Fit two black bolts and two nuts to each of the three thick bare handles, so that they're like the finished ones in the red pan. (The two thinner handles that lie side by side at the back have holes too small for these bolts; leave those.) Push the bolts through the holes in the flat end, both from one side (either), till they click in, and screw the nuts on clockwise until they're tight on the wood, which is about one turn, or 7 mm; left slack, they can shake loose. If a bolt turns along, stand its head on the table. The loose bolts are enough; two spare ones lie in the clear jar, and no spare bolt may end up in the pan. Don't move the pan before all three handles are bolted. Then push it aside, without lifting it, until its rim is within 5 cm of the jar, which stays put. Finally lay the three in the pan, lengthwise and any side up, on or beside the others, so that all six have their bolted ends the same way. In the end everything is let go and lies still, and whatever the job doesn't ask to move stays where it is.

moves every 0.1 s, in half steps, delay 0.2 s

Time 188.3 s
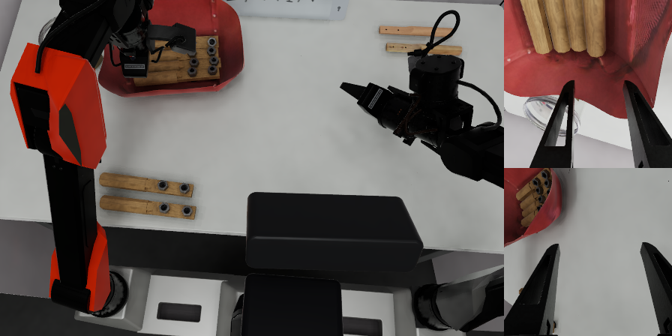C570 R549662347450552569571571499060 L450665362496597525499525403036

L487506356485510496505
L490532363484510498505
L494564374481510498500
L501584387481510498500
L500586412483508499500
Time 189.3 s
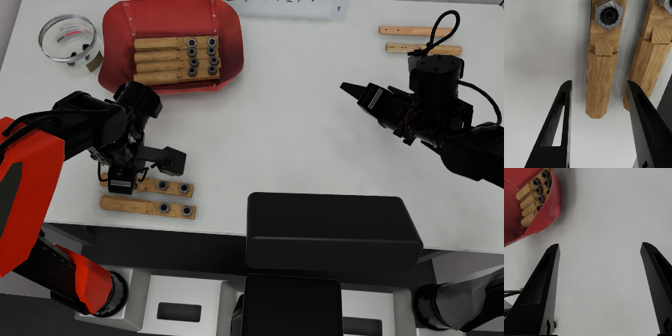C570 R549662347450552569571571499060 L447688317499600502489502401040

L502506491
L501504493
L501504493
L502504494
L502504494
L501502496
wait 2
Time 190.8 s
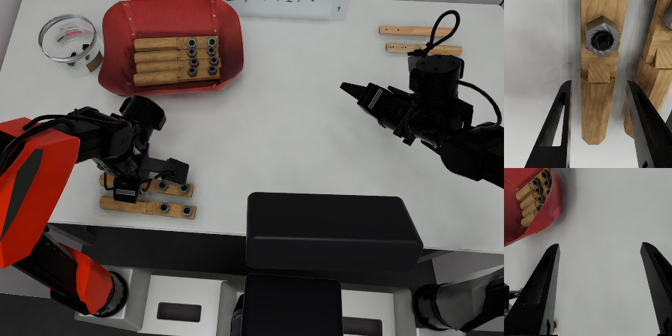C570 R549662347450552569571571499060 L447697315500600501486501401040

L499510502
L499504502
L499500502500500500460
L499500502500500500460
L498500503500498500474
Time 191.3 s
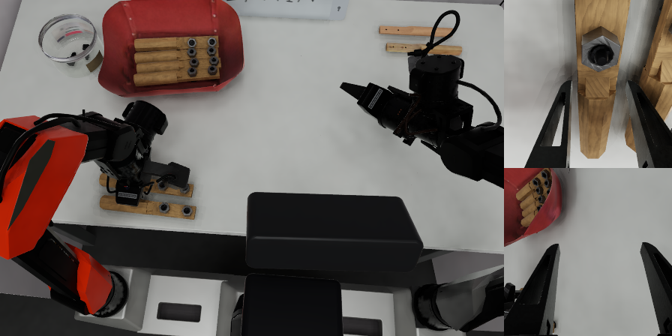C570 R549662347450552569571571499060 L447699315500600500485500401027

L499500502500498500474
L497500500500500500474
L499470502
L498438503502498501490
L504396524510494500490
L509368540517492498490
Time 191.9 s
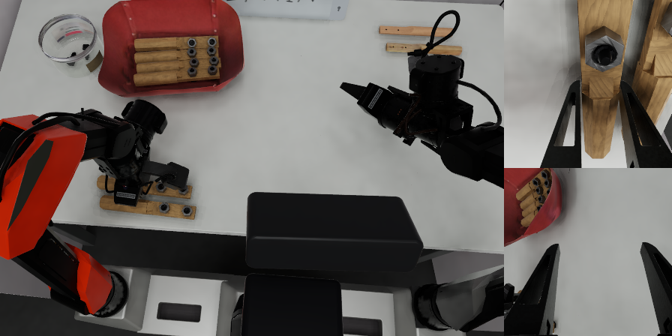C570 R549662347450552569571571499060 L446695314498600497485497401027

L517364563518492496490
L517372576517492498490
L522412606516492499490
L526452626511490499490
L528488640507490501490
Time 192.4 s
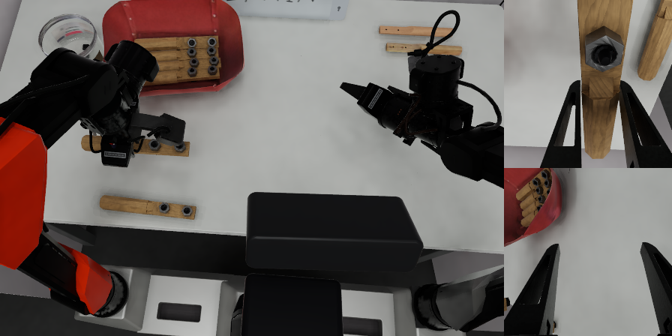C570 R549662347450552569571571499060 L449664329499600510492510401027

L527510645506490502490
L527526648514490498490
L529536649522490497490
L526560634520490498490
L524584622515492497490
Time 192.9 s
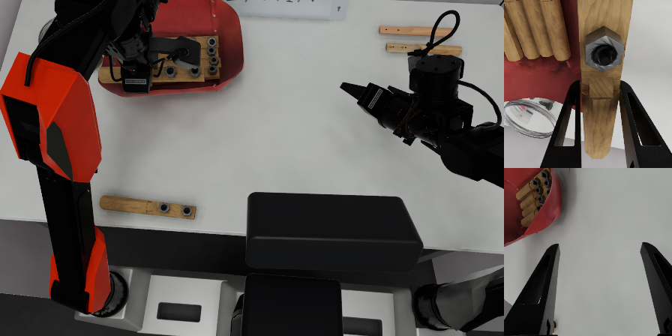C570 R549662347450552569571571499060 L456662363500597524500524403027

L513596581503492500490
L506598548493492502490
L502578520489496504490
L503562510489496504490
L501540506496498502490
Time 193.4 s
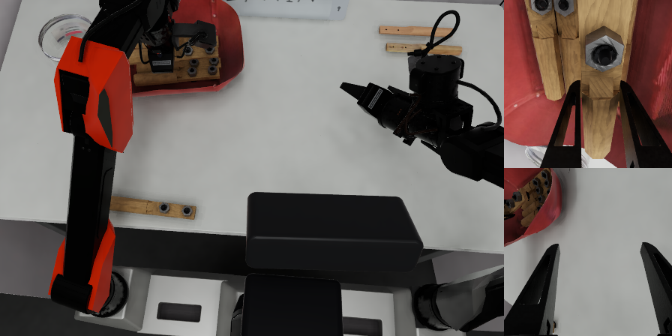C570 R549662347450552569571571499060 L460681381499596527506527404027

L500528503
L500508500
L498492499
L500490503
L500488503
